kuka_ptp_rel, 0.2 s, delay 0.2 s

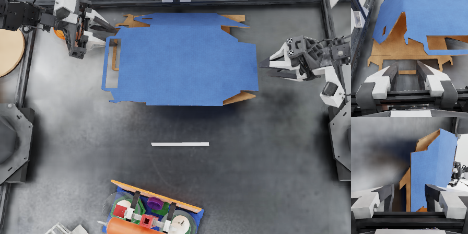R joints -68 -2 65 -86 -49 -57, 172 -216 76, 2 83 -56, 1 56 83, 48. L joints 72 24 40 -92 56 150, 292 179 37, -1 -88 -48, -100 1 -1, 33. Camera -173 -7 781, 30 2 -95, 0 -100 -2

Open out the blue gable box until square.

R: GRIP(47.5)
L: PTP_REL {A1 -0.68, A2 0.13, A3 -0.05, A4 -0.80, A5 -0.55, A6 -0.11}
L: GRIP(56.7)
